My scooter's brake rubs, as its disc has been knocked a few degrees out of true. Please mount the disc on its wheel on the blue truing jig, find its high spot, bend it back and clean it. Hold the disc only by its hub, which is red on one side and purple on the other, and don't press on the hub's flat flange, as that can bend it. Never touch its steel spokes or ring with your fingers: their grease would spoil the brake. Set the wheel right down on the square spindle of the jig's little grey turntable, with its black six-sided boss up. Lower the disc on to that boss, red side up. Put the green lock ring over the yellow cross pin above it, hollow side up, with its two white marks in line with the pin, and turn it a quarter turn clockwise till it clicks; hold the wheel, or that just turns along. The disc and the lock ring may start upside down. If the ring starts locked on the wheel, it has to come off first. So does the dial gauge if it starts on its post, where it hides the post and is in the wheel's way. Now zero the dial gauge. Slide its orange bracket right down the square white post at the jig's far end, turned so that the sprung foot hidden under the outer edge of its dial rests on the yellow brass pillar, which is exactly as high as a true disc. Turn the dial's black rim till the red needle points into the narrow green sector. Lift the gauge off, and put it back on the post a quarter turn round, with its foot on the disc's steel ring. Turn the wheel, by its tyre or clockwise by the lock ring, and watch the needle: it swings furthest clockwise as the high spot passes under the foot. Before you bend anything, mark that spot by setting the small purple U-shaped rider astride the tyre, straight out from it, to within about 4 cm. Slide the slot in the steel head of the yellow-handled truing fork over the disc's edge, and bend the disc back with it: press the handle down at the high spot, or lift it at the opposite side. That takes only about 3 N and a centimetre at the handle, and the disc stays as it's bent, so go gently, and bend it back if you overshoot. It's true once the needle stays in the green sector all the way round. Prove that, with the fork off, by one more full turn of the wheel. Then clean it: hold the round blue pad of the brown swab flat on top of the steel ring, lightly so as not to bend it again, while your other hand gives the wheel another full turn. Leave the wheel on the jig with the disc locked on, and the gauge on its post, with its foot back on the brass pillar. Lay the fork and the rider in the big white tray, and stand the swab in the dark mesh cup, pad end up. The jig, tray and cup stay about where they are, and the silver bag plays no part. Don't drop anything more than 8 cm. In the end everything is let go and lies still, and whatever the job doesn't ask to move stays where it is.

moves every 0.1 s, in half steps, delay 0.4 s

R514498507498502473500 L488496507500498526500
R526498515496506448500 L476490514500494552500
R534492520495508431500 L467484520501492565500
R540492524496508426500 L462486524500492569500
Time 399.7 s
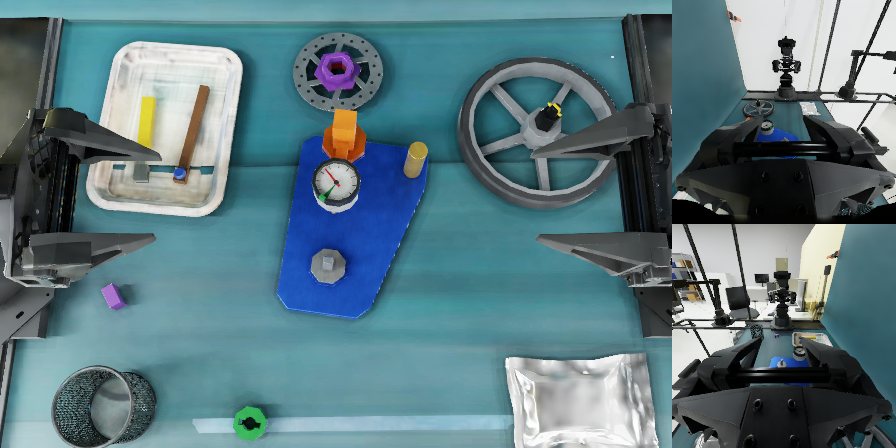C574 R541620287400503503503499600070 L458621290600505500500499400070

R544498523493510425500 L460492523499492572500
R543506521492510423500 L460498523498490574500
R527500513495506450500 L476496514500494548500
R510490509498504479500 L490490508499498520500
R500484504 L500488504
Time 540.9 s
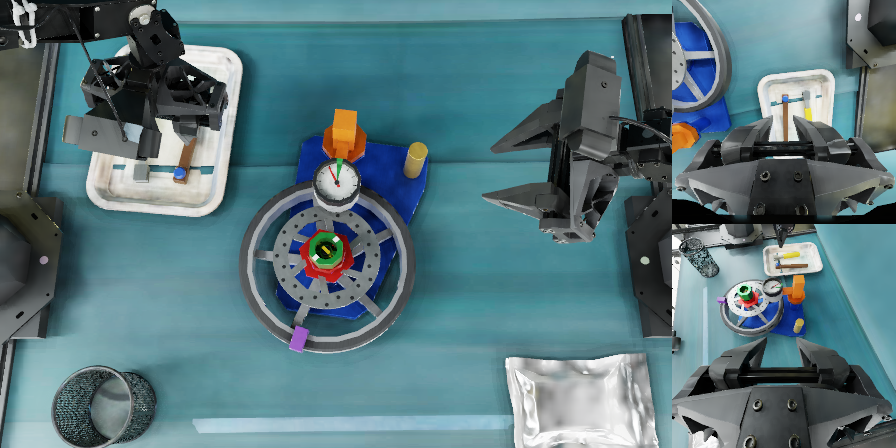C574 R539652305429568518524500597051 L445668325489598481402493518034

L475512554494488496500
L469516556491490495500
L459518564490488496500
L468512554492488497500
L474514543495490498500
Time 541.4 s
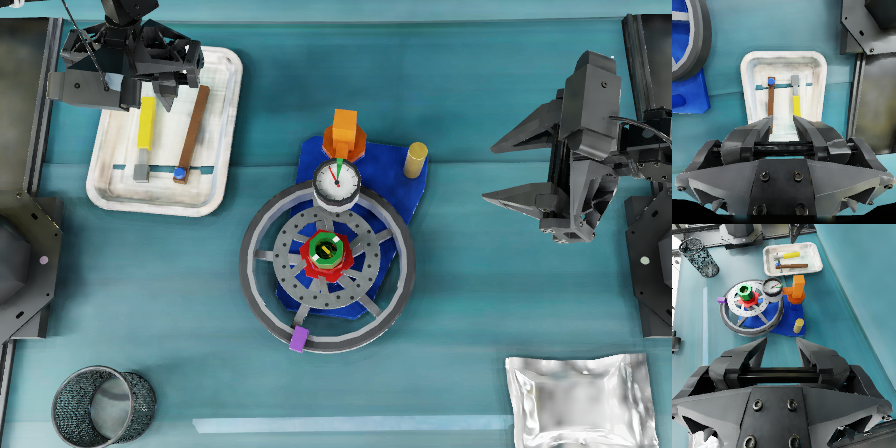C574 R539652305429568518524500597051 L438671337493597476401495510034

L478514537495494498500
L479516533494494496500
L481512532497494497500
L487508525497494497500
L494510511
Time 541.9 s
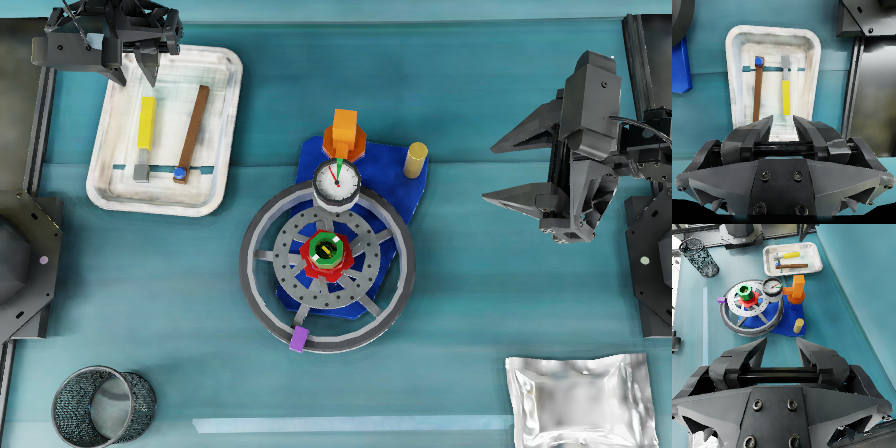C574 R539652305429568518524500597051 L431675348497595471400498504034

L496512502
L497514497
L495518489496500502500
L495520489
L495518489
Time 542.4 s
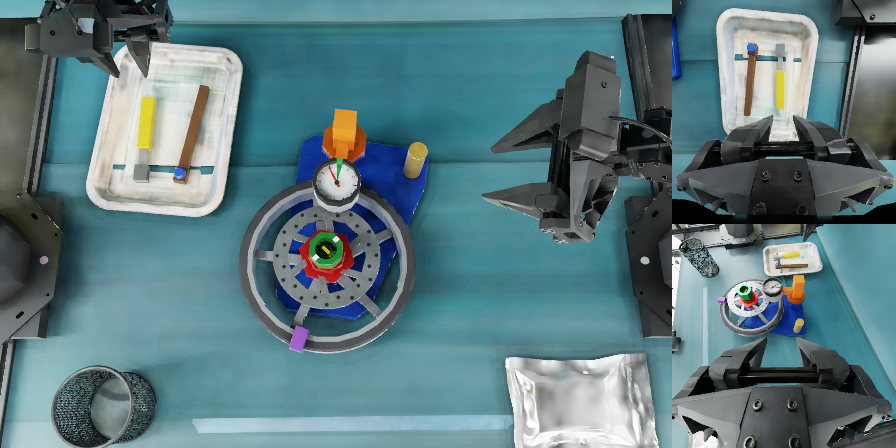C574 R539652305429568518524500597051 L428677352499595469400499500034

L496512491
L497508493
L500506494
L500504494
L499504492
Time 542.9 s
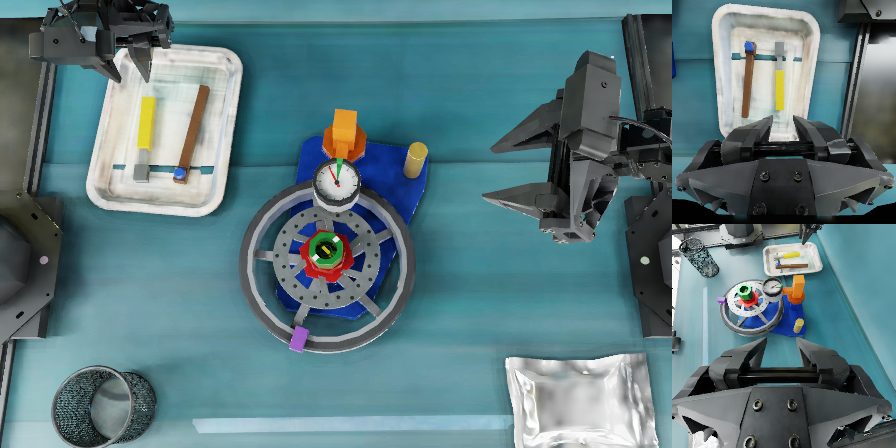C574 R539652305429568518524500597051 L428680351500595469400499500034

L498504494
L498504494
L498502496
hold
hold
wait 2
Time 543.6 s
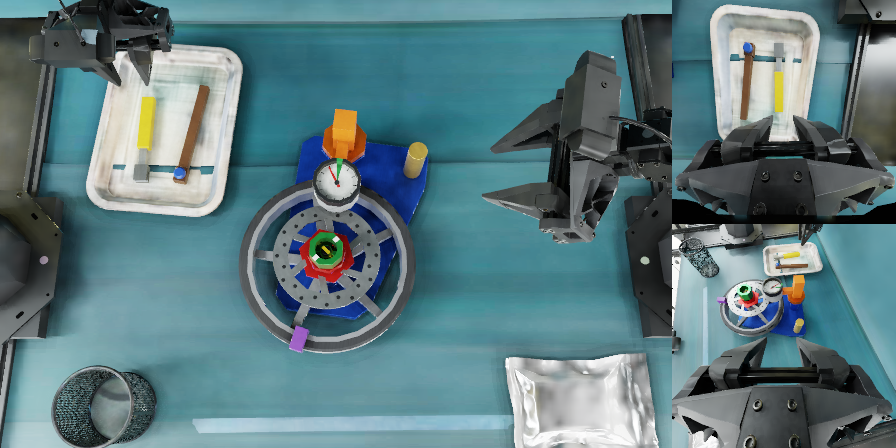C574 R539652305429568518524500597051 L427681351499595468400499500034

L510512494498502501500
L518524486497504499500
L516522487
L511522489
L505524491
L503524492
L504516494
L502512495
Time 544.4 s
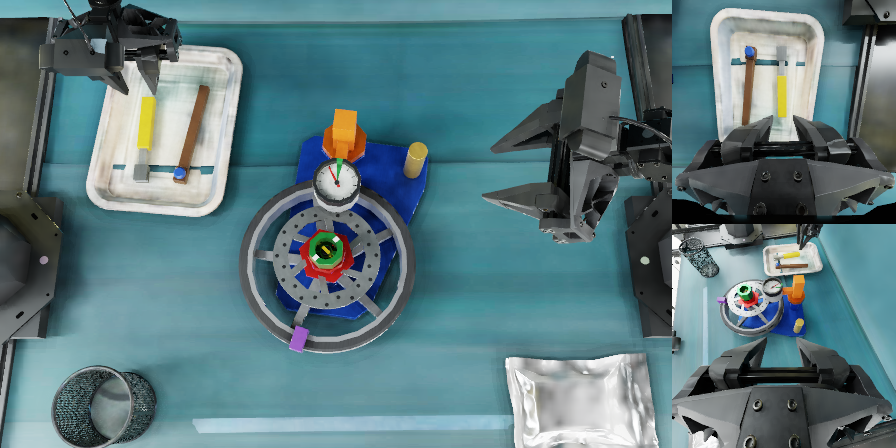C574 R539652305429568518524500597051 L429684349499594466400499501034

L500514496
L501516493
L501518493
L501518493
L502512495
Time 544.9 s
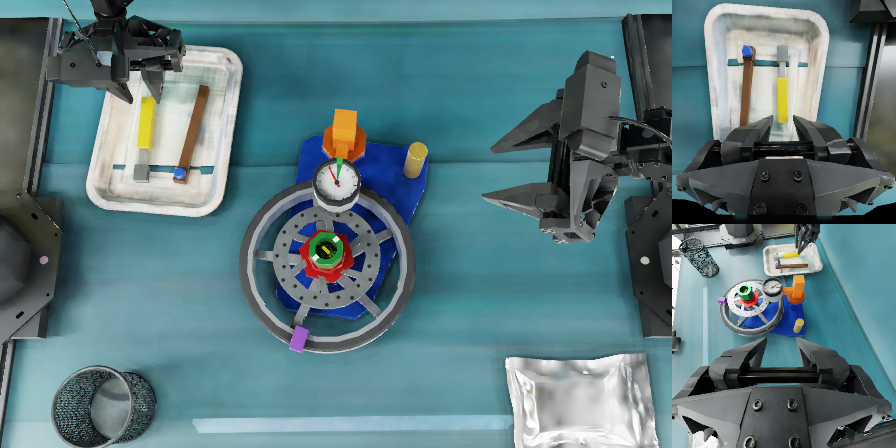C574 R539652305429568518524500597051 L429688348499594466400499501034

L501506497
hold
hold
hold
L502502499501500502465
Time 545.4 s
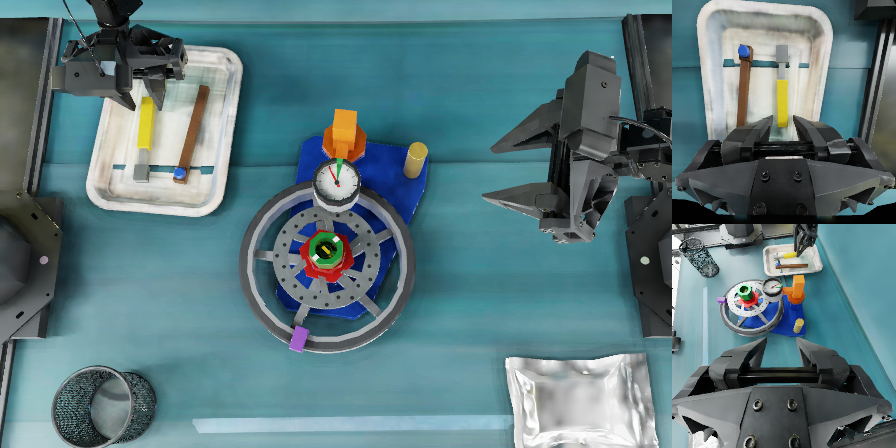C574 R539652305429568518524500597051 L429691347499594466400499501034

L502500499500502500465
L500500500500500500480
L500500500500500500483
L500500500500500500483
L500500500500500500483
R480500473502490499500 L505466507502500499490
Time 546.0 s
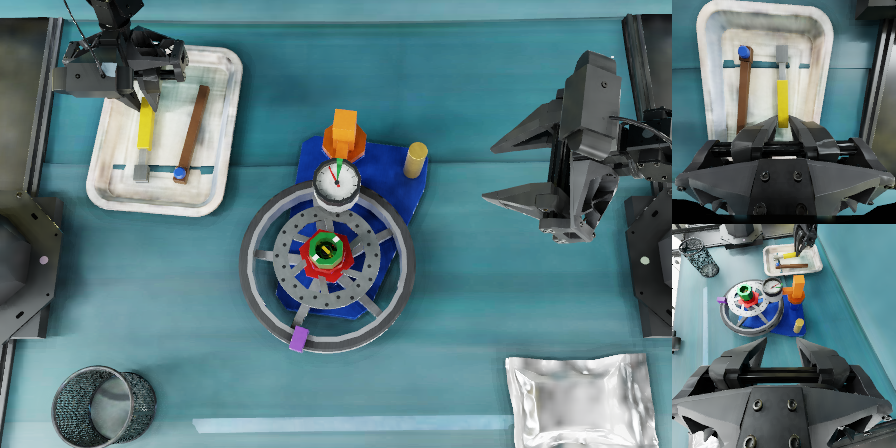C574 R539652305429568518524500597051 L430691346499594466400499502017

R458500446503480501500 L509432516506500498490
R455516421501472497500 L510414494506490504490
R461530415498468494500 L508412471505480513490
R475520445498480496500 L521420435513460525490
R486502476498492501500 L533424411521444535490
R491490493 L542426396527440534490
R492488497 L540430393530440531490
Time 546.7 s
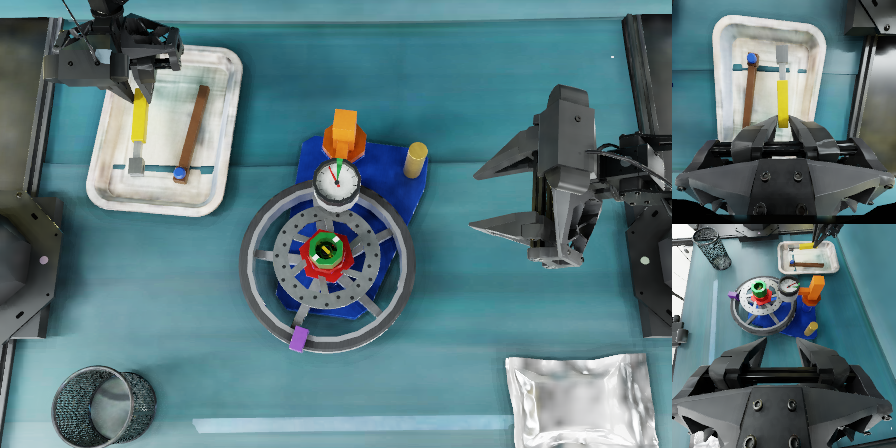C574 R535656296430570510512499599051 L430682345497594466400496497017

R492490497 L544426397533440523490
R493490499 L550420401537440517490
R495492498 L550422400539438510490
R497494497 L549424398538440504490
R497496499 L552436394540436497490
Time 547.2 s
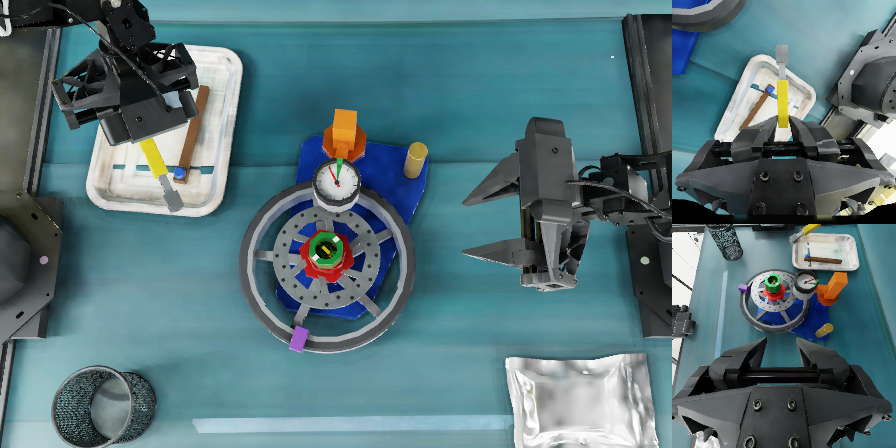C574 R533658291431572505507500600051 L439667324485596478417476450017

L556444390540434492490
L563466390538430487490
L566486388535428481490
L572510392531424476490
L577522393529424471490
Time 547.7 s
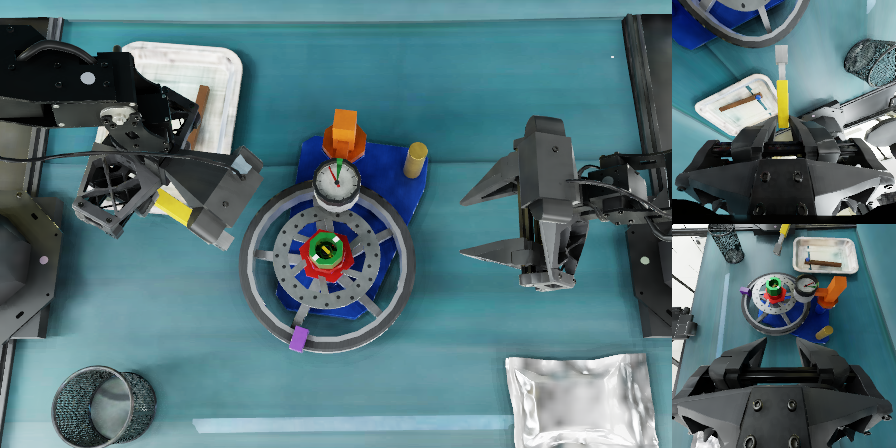C574 R532657291430571505506500600051 L448655302480598495454486412018

L579528392525422466490
L579528392522418463490
L579528392518416460490
L580526394515414457490
L581526391511412452490
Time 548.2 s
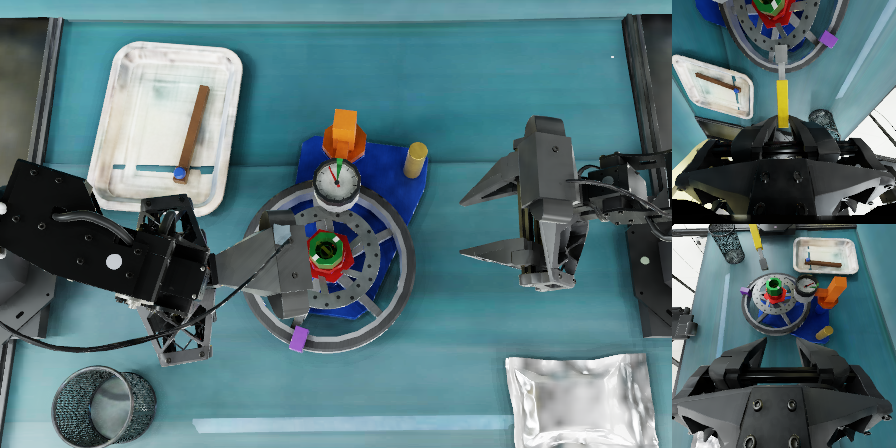C574 R532657291430571505506500600051 L462656275489598514521516404018

L581524391507410449490
L564522424504438462490
L544520460503466475490
L533520497500484485490
L526520515500494489490
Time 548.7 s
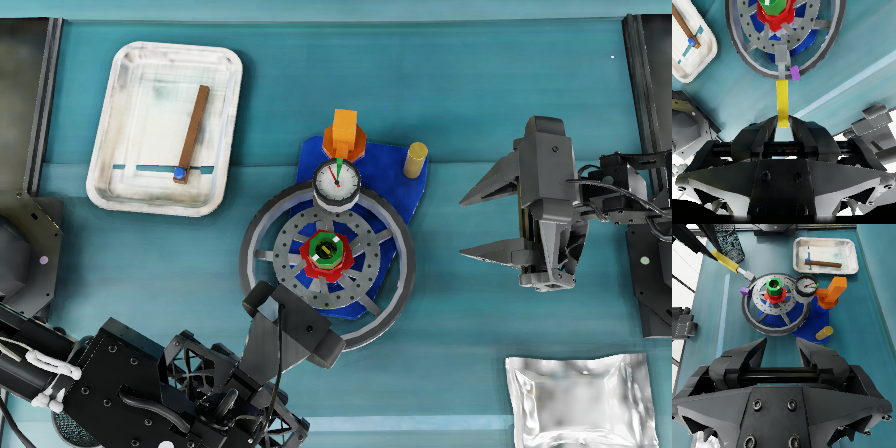C574 R532657291430571505506500600051 L476665252503597525584512446018

L519508516499498492490
L515500515
L513492512
L510492509
L510492509
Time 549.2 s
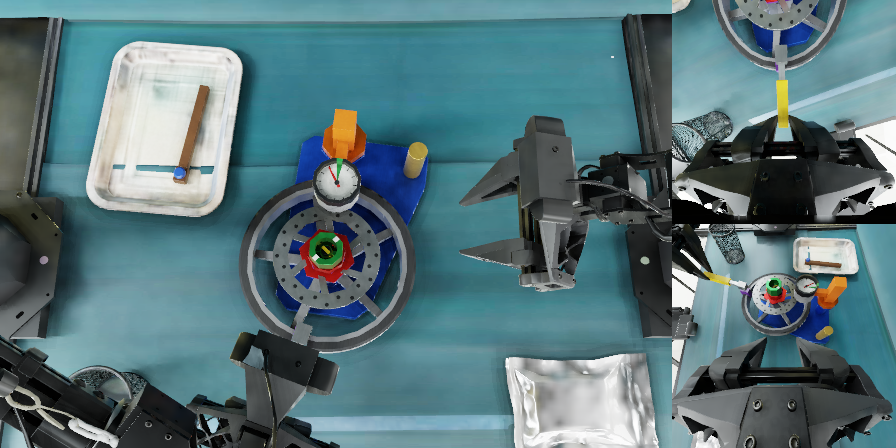C574 R532657291430571505506500600051 L482672244509596527594501466018

L510492509
L509490507
L506492504
L504492500
L504492500
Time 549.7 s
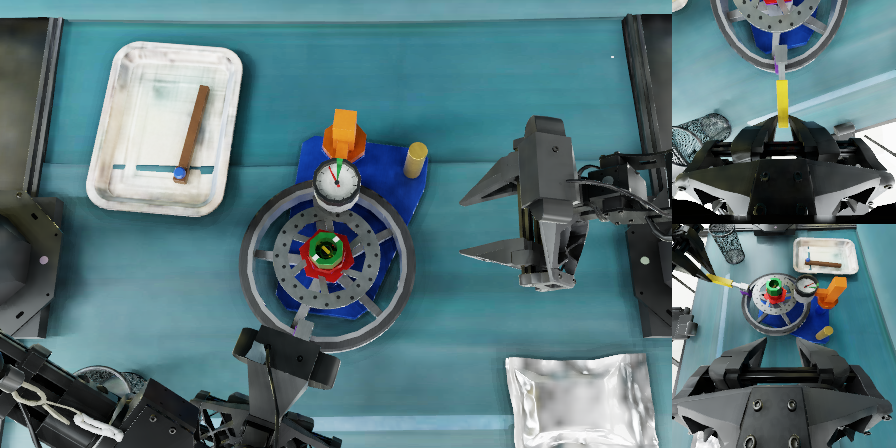C574 R532657291430571505506500600051 L482672245510596527594500466018

L504492498
L504494498
L503492497
L502494499
L502494499
L501494497
L501496497
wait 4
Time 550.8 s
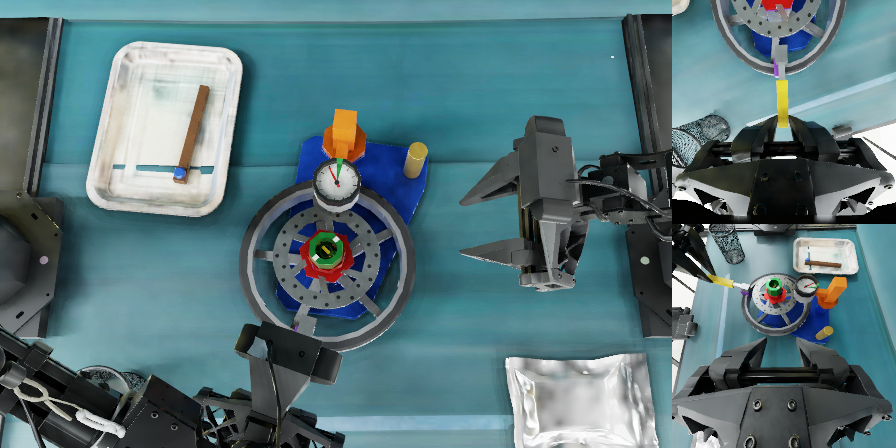C574 R532657291430571505506500600051 L483672246510596528594499467018

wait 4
L502502504
L503502507498498501490
L505502511
L505502513500496500490
L505502513
L505502511500496500490
L505502513
L506502515500496500490
L506502515
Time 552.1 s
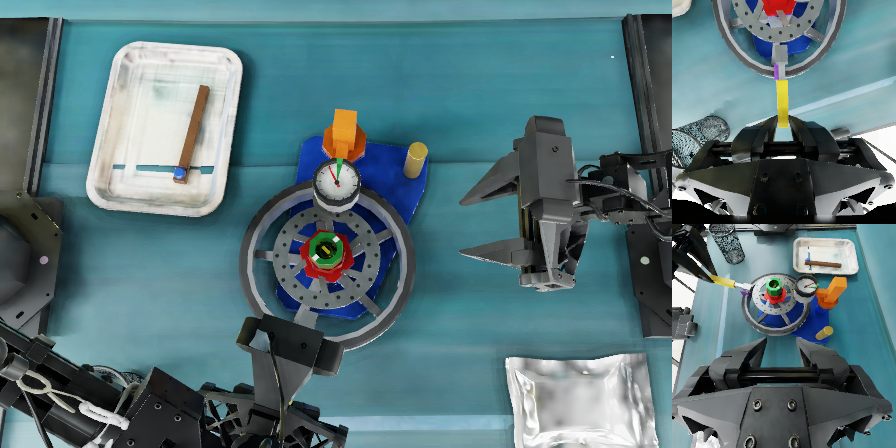C574 R532657291430571505506500600051 L484672248510596528595499469018

L506502515500496500490
L505500511
L505500513
L505500511
L503500507
